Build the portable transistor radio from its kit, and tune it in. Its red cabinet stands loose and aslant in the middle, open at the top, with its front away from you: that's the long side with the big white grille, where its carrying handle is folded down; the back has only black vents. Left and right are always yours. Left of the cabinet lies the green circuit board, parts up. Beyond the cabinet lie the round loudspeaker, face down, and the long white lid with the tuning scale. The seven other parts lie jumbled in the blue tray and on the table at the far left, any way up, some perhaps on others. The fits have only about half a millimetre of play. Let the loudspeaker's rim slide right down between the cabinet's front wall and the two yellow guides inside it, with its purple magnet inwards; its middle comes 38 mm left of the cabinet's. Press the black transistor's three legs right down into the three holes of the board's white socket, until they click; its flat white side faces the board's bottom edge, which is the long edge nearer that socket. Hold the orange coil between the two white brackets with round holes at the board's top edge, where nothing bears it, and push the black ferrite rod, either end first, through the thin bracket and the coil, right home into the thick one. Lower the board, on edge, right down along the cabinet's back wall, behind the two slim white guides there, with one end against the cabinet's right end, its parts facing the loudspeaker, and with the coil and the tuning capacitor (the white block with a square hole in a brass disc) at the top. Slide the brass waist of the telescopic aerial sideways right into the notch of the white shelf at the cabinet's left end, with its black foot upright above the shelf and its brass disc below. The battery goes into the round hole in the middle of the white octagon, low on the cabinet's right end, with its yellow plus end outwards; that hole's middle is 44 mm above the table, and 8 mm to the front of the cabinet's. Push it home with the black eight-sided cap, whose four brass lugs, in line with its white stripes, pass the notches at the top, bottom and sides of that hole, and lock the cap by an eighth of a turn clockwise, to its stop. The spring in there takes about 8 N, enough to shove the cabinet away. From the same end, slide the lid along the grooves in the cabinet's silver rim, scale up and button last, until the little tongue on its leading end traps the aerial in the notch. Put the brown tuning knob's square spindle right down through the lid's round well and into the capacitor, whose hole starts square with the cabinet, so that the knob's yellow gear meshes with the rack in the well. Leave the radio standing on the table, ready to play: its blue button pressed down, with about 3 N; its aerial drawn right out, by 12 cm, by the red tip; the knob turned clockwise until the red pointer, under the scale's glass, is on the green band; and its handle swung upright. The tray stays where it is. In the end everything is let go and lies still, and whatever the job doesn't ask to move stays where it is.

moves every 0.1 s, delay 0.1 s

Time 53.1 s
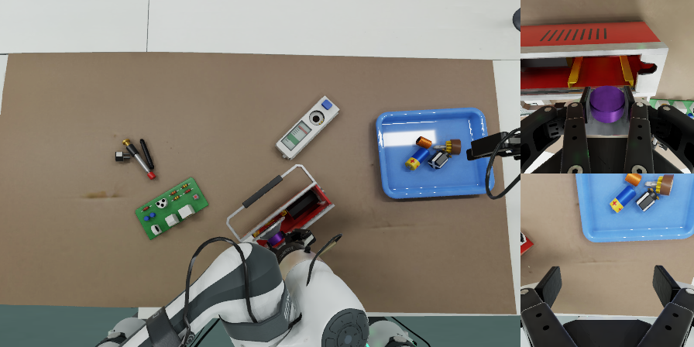C584 R604636275498600494600502500087e596582161 L504674231481596521419497441038e412587161

L504491505505499500490
L504493503504499500490
L503495502
L501498501
hold
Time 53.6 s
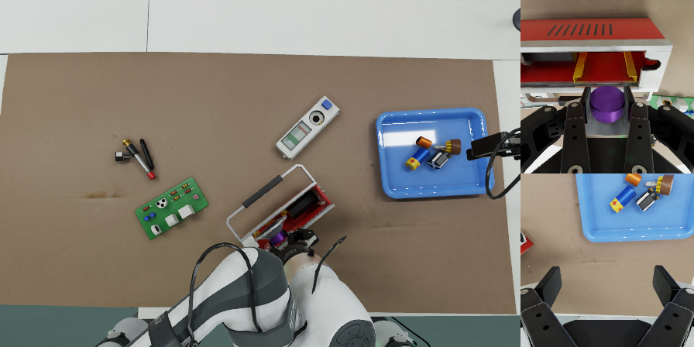C584 R604636275498600494600502500087e596582161 L505672232481595525420500440038e413587161

L499501502
L499501502
hold
hold
hold
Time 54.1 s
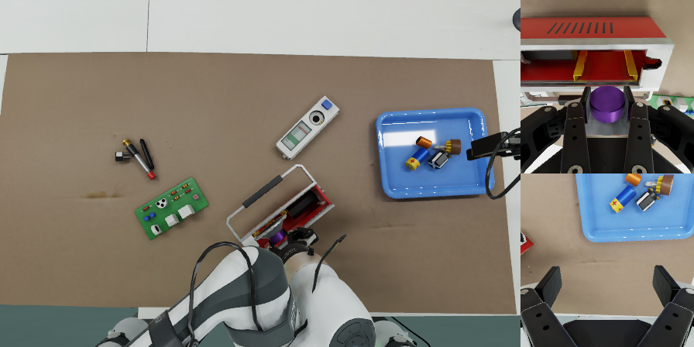C584 R604636275498600494600502500087e596582161 L505672233481595525420500439038e413587161

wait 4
L500509500
L500518500
L500524501
L500528501
L498526502
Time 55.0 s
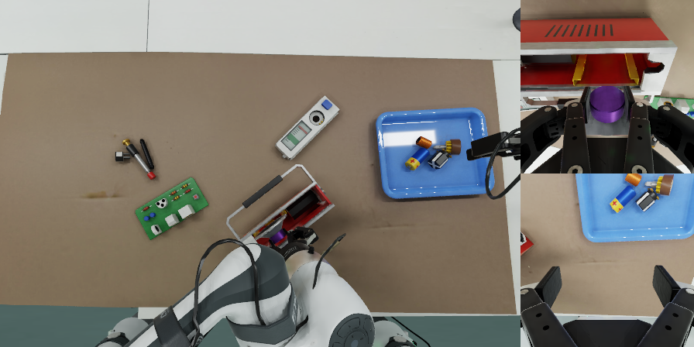C584 R604636275498600494600502500087e596582161 L505676233480595524420499440038e414588162

L497522502
L496518502
L496515501
L497513500
L497512500
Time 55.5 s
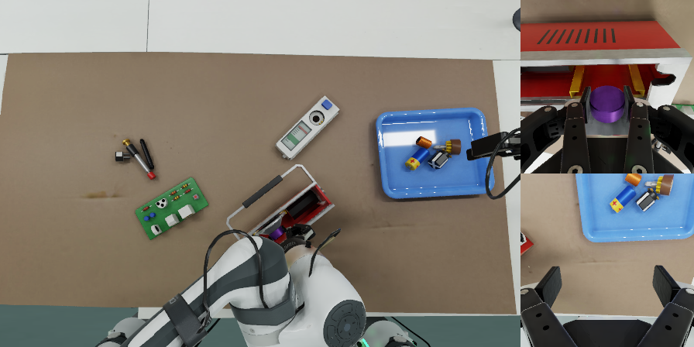C584 R604636275498600494600502500087e596582161 L505683234480595524420498440038e415589163

L498512500
L498513500
L498511500
L498509500
L498506499
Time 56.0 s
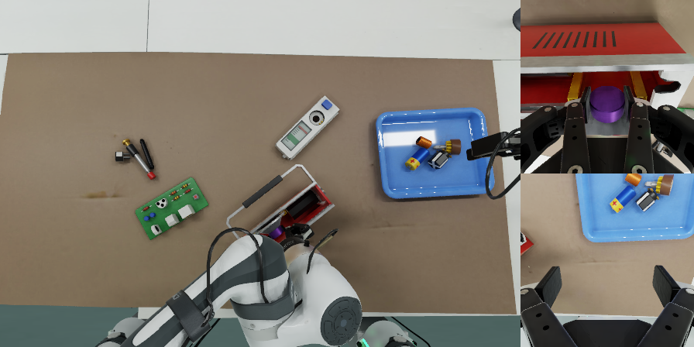C584 R604636275498600494600502500087e596582161 L504686234480595524420498440038e415589164

L498504499
L497503499
L497501500
L497499500
L497497500
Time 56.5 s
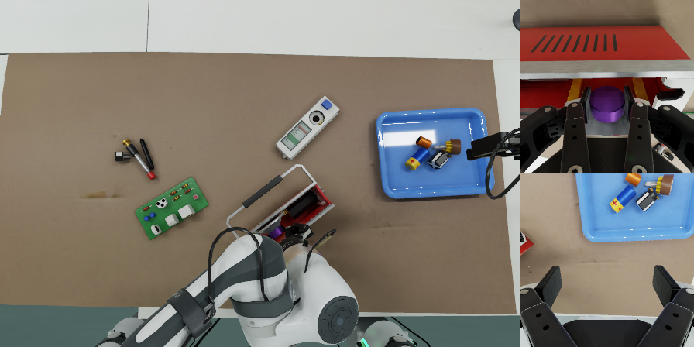C584 R604636275498600494600502500087e596582161 L505688234481595524420499440038e416589164

L497496499
L498496499
L498496499
L498497499
L498498499
hold
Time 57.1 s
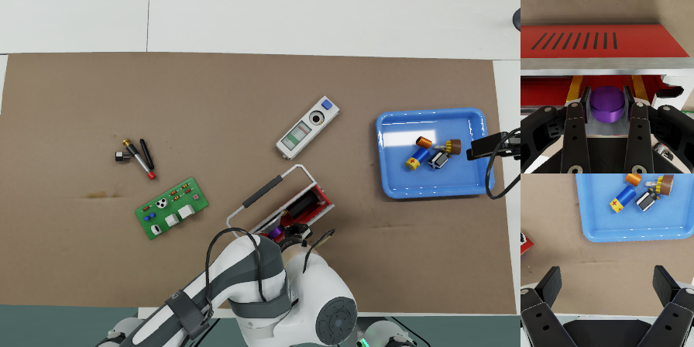C584 R604636275498600494600502500087e596582161 L504687234481595525420500440038e415589164

hold
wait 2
L500504500
L500508500
L500512500
L500515501
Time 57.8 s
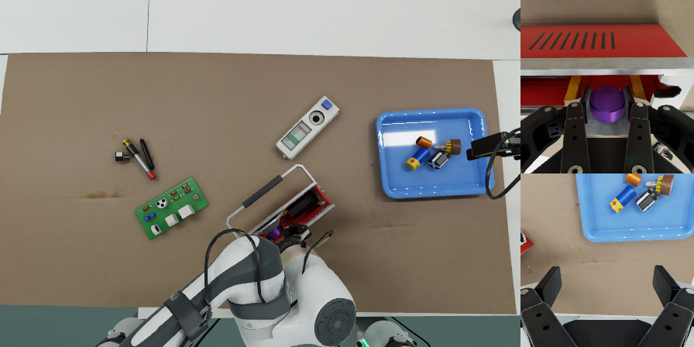C584 R604636275498600494600502500087e596582161 L504687234481595525420500440038e415589163

L501517501
L502517502
L502517502
L502516502
L501517501
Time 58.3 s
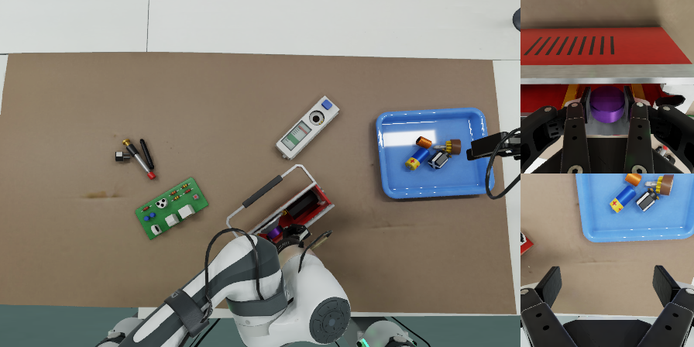C584 R604636275498600494600502500087e596582161 L504690233482595525420501441038e415589163

L501519501
L501521501
L501524501
L501523501
L501523501
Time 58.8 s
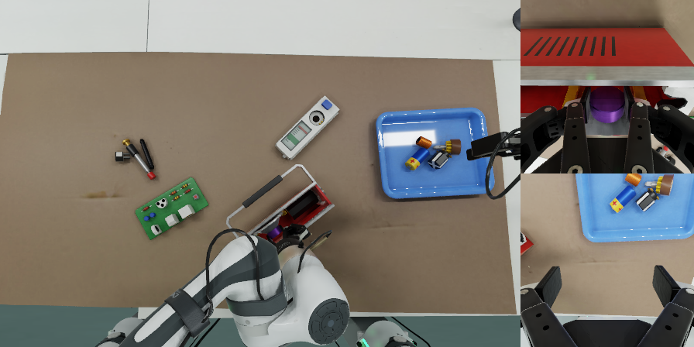C584 R604636275498600494600502500087e596582161 L504691234482595526420502440038e415588163

L501523501
L501523501
L501523501
L501523501
L501523501
L501523501
L501523501
L501523501
L501523501
L501523501
L501523501
L500500500500500500490
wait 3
L500496500
L501491500
L501486500
L501482500
L501480500499500501490
L502479499
L503480499497500502490
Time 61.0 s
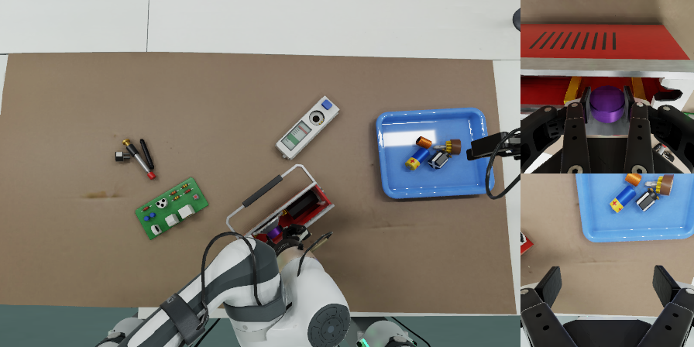C584 R604636275498600494600502500087e596582161 L503687234483595528420503440038e413588162

L504480499497500502490
L504485499497500501490
L505490499496501501490
L504494498496501500490
L504497498496501500490
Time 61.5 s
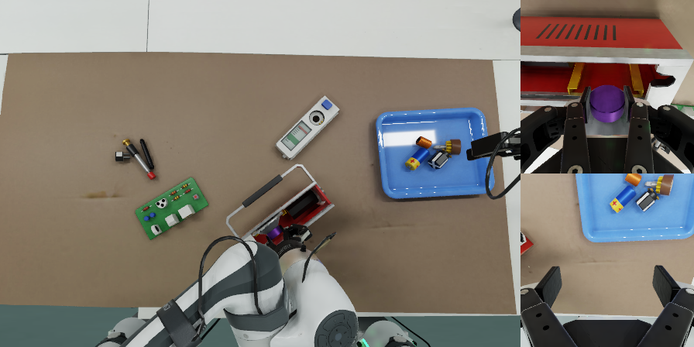C584 R604636275498600494600502500087e596582161 L503682234481594528421503439038e413587162

L504497498496501500490
L504497498496501500490
L504498498497501500490
L504500499
L504502499
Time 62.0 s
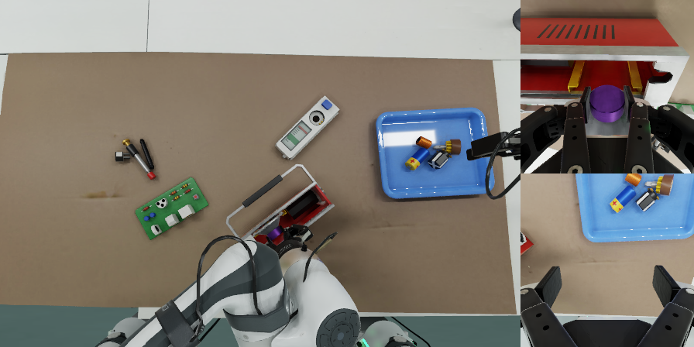C584 R604636275498600494600502500087e596582161 L503681234481595527421501439038e413587162

L503503499
L503504500
L503503500
L503503500
L502503501
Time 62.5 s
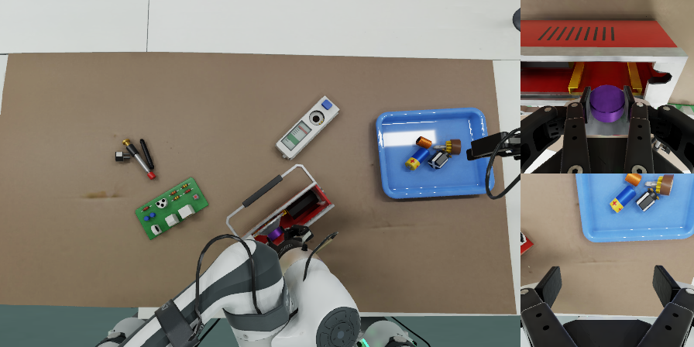C584 R604636275498600494600502500087e596582161 L504681233482595526420501440038e413588162

L502502501
hold
hold
hold
hold
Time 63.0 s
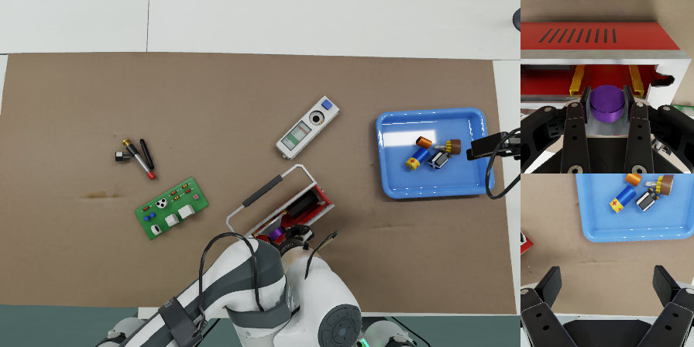C584 R604636275498600494600502500087e596582161 L504682234481595525420500440038e414588162

hold
L499503500501500501490
L499506500
L498509501502500502490
L498511501503500502490
L498512502504500502490
L498512503505500503490
L497510504505500502490
L498507503505499501490
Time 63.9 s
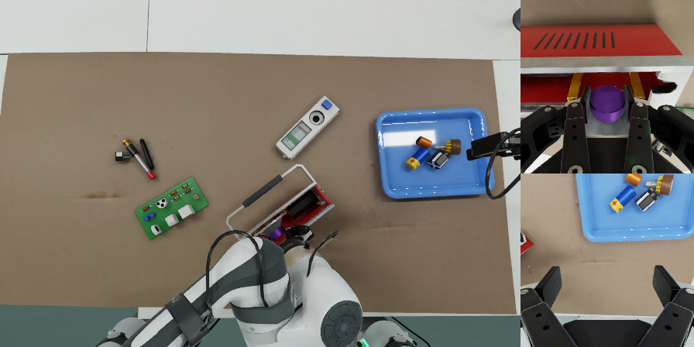C584 R604636275498600494600502500087e596582161 L504685233480595525420498440038e415589163

L498504503505499501490
L498502503505499500490
L498501502505499500490
L498501502505499500490
L499501501504500500490
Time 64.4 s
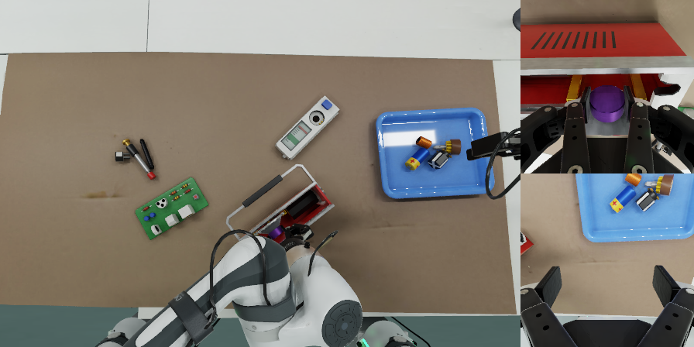C584 R604636275498600494600502500087e596582161 L504686234479594526420499440038e416589164

hold
hold
L498498500
L498498500
L497498500
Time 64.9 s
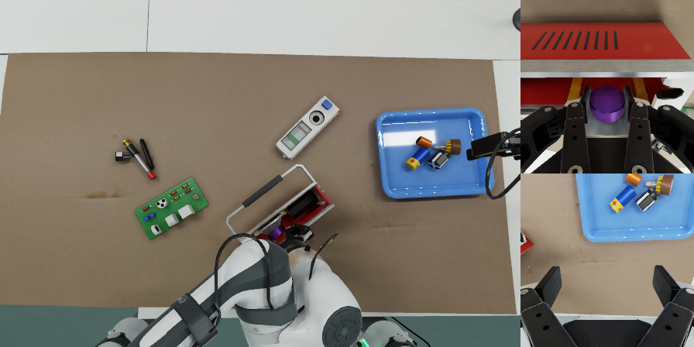C584 R604636275498600494600502500087e596582161 L504687234479593529420500440038e416589164

L497498500
L497498500
L498497500
L498498500
hold
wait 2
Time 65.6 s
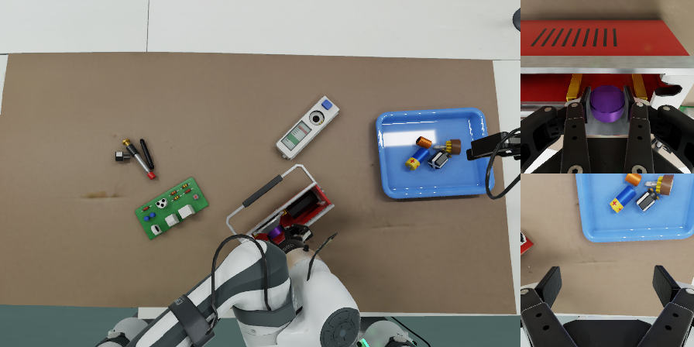C584 R604636275498600494600502500087e596582161 L504686234479593529420501440038e415589163

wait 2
L501503500
L501507500
L500511500
L500514500
L501516500
L502516501
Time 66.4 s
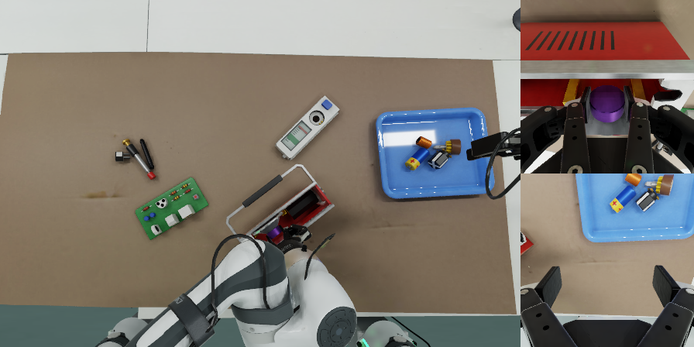C584 R604636275498600494600502500087e596582161 L503688234479593529420501441038e415589163

L502516501
L502514502
L502515502
L502517501
L502520501
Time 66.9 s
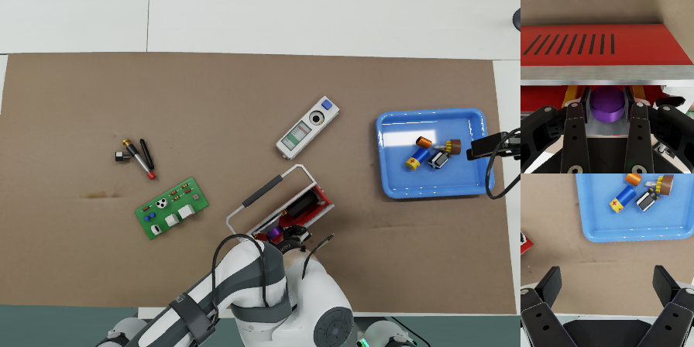C584 R604636275498600494600502500087e596582161 L503690234480593530419502441038e415589163

L502522501
L502521501
L501521501
L501520501
L501520501
L501520501
L501520501
L501520501
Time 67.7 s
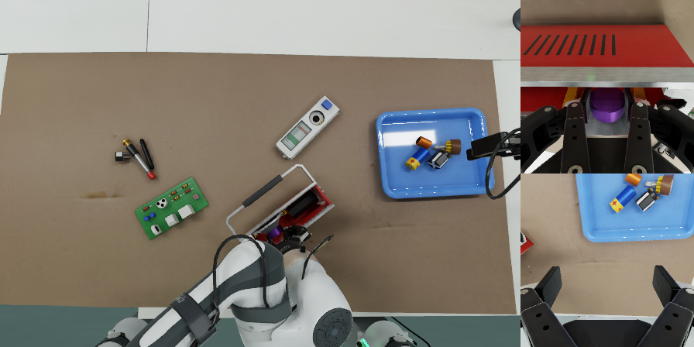C584 R604636275498600494600502500087e596582161 L503691234480593530419502441038e415589163

L501520501498499502490
L501520501498499502490
L501520501498499502490
L501520501498499502490
L501520501498499502490
L501520501498499502490
L501514501498499502490
L501508501498499502490
L501502501498499502490
L501496500498499502490
L501490500498499502490
L501484500498499502490
L502478500498499502490
L502474500
L502471499
L502470498
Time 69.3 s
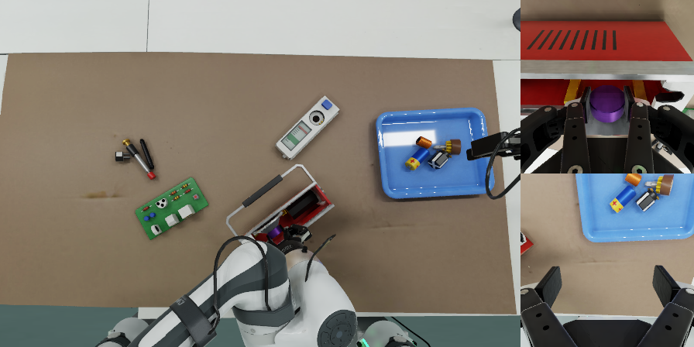C584 R604636275498600494600502500087e596582161 L504688234479593531420502440038e415588163

L501475497497500500490
L500480496497500500490
L500485496496500500490
L499488496496501501490
L499490496496501501490
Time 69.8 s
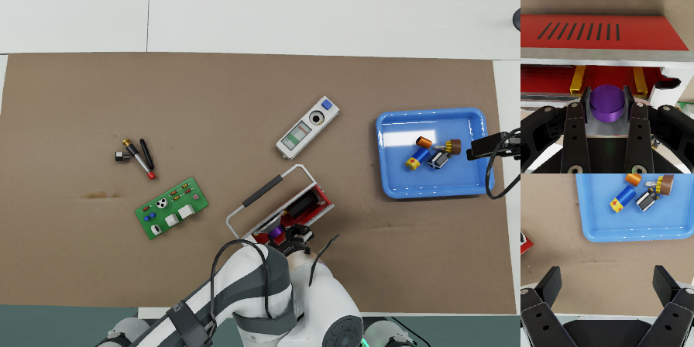C584 R604636275498600494600502500087e596582161 L504683235479593532421503439038e414588162

L499490496496501501490
L500491496497500500490
L501493497
L501497498
hold
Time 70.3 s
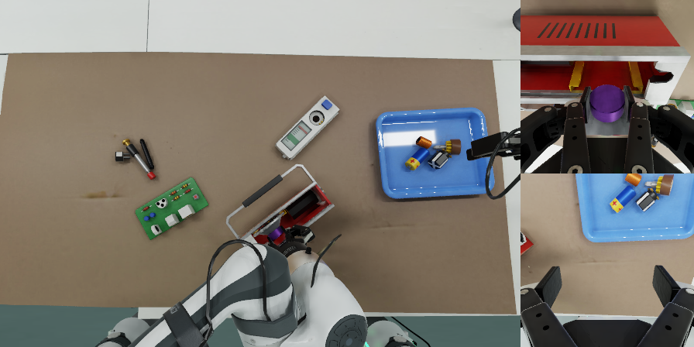C584 R604636275498600494600502500087e596582161 L504680234478593529420500439038e414588162

L500502500
L500502500
L500502500
L500502500
L500502500
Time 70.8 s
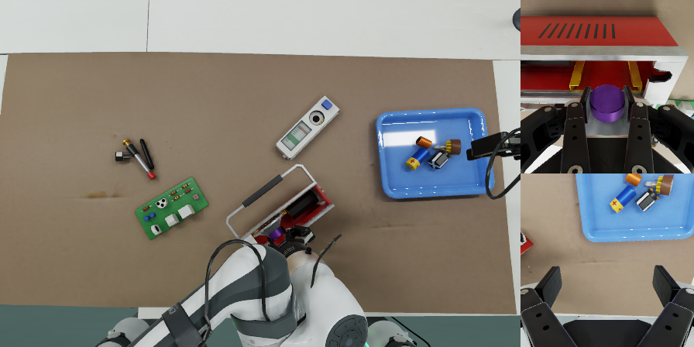C584 R604636275498600494600502500087e596582161 L504680234479593528420500440038e414588162

L500502500
L500502500
L500502500
L500502500
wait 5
L501504501
L502508501
L502508501
L502509502
L503510503
L503510503
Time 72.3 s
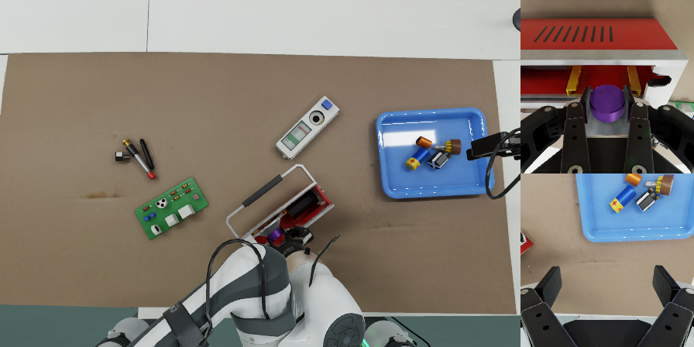C584 R604636275498600494600502500087e596582161 L503682233479594528420500440038e414588162

L503511504
L503511504
L503510504
L503507504
L502505504
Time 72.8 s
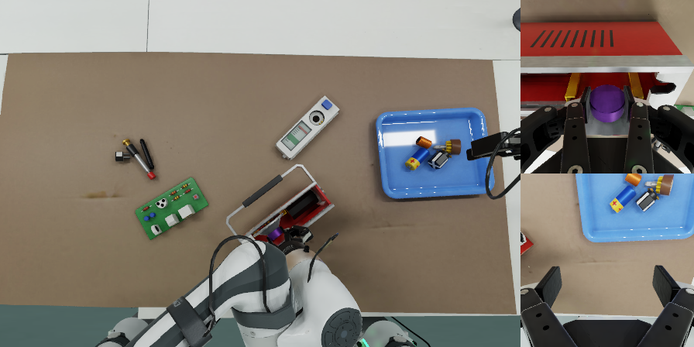C584 R604636275498600494600502500087e596582161 L504685233479594527420499440038e415588163

L502503503
L502503503
L502503503
L502503503
L502502503
L502502503
L501501502
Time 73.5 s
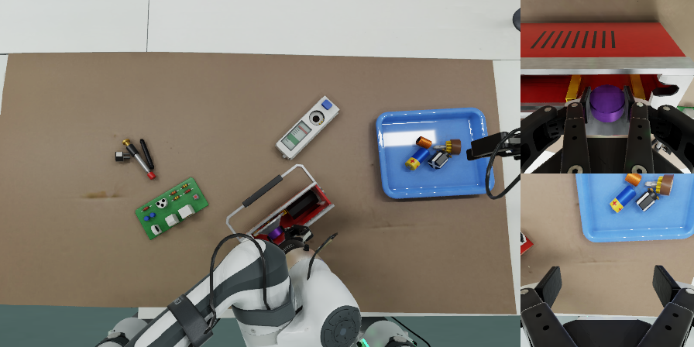C584 R604636275498600494600502500087e596582161 L504686234479594527420500440038e415589163

L501501502
hold
hold
L501498500
L501497500
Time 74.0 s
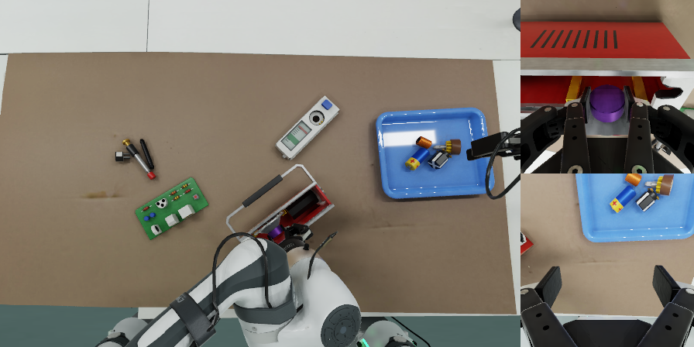C584 R604636275498600494600502500087e596582161 L504687234479594528421500439038e416589164

L501497500
L501497500
L500498500
L500498500
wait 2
L499502500
L499506500499501500490
L499510500
L499514500
L499518500
L499520500
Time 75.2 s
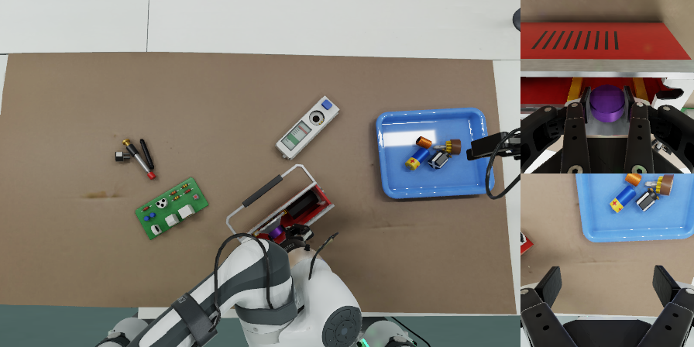C584 R604636275498600494600502500087e596582161 L504687234479593529420500440038e416589164

L500520500
L501516499
L501515498
L501515498
L501516498
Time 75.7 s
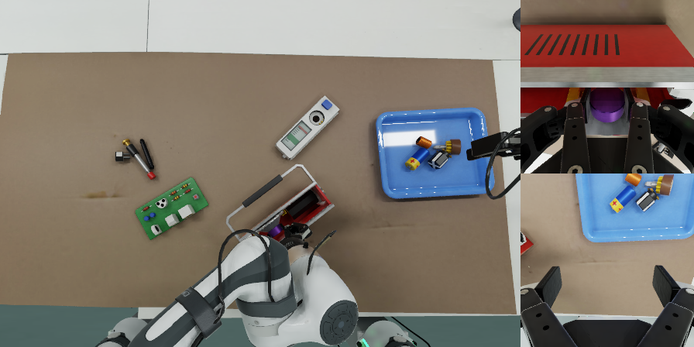C584 R604636275498600494600502500087e596582161 L504691235478593529420500440038e417590165

L501517498
L500515498
L501512498
L501509498
L501507498
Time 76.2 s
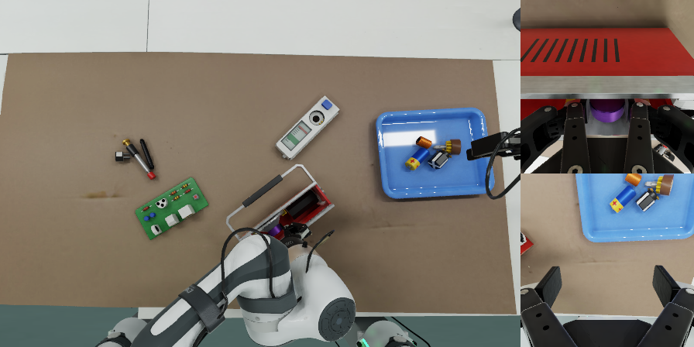C584 R604636275498600494600502500087e596582161 L504694234478593528420500440038e418590165

L501506498
L501506498
L501506498
L501504498
L501503498
L501501499
